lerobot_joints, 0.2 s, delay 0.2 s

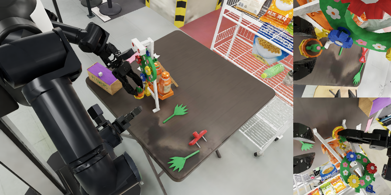R joints 1 -57 73 -113 7 23 -50, 306 -157 -7, 91 29 -30, 40 -44 81, 27. L joints -26 31 -60 -93 25 35 -21, 395 -47 -53, 21 -68 -71, -93 -36 6, 47. Camera -38 -644 820, 39 49 -78, 78 -63 0
{"right_j1.pos": 1.2, "right_j2.pos": -56.9, "right_j3.pos": 73.4, "right_j4.pos": -112.9, "right_j5.pos": 7.4, "right_j6.pos": 23.1, "right_j7.pos": -50.1, "right_grip.pos": 28, "left_j1.pos": -25.7, "left_j2.pos": 31.0, "left_j3.pos": -59.6, "left_j4.pos": -93.1, "left_j5.pos": 24.7, "left_j6.pos": 35.1, "left_j7.pos": -21.4, "left_grip.pos": 51}

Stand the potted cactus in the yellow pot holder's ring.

{"right_j1.pos": 1.2, "right_j2.pos": -56.9, "right_j3.pos": 73.4, "right_j4.pos": -112.9, "right_j5.pos": 7.4, "right_j6.pos": 23.1, "right_j7.pos": -50.1, "right_grip.pos": 28, "left_j1.pos": -25.6, "left_j2.pos": 30.9, "left_j3.pos": -59.6, "left_j4.pos": -92.7, "left_j5.pos": 24.7, "left_j6.pos": 35.0, "left_j7.pos": -21.4, "left_grip.pos": 2}
